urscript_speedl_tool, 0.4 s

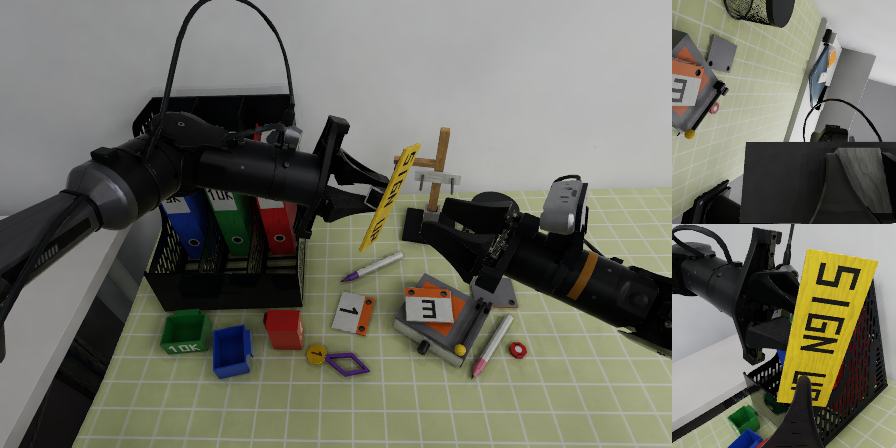R 110 324 294, -82 -2 57, 55 29 79, 63. L 31 309 327, 90 41 14, 36 -89 28, 24. Camera 591, -3 74 67, 100 5 0

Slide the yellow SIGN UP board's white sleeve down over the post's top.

speedl(in_tool([-0.001, -0.009, 0.050, 0.05, 0.00, 0.02]), a=5) # right
rq_move(98) # right
speedl(in_tool([0.016, 0.037, -0.023, -0.23, 0.08, 0.00]), a=5) # left
rq_move(223) # left
